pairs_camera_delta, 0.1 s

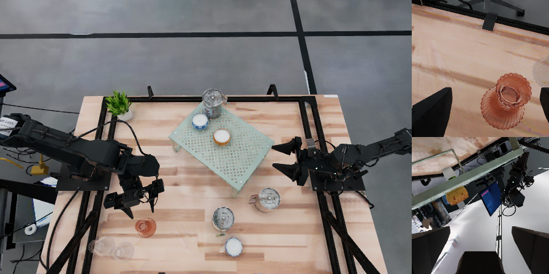R 227 63 761, -98 -14 12, -19 61 -77, 80. L -204 241 748, 21 92 34, -96 26 -13, 61. Camera 934, 0 -42 -91

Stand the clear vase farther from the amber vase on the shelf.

R: position x=+0 y=+0 z=+0 | L: position x=-19 y=+22 z=-2 rotation rx=+0.6 ry=+4.5 rz=+9.5 grip=-1
